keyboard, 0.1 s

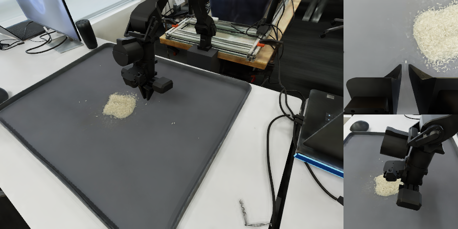R -122 418 461, -14 97 -19, -81 0 59, 12. Camera 457, -6 75 66, 100 7 0

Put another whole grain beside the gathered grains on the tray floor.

> d1 r1 s1 q1
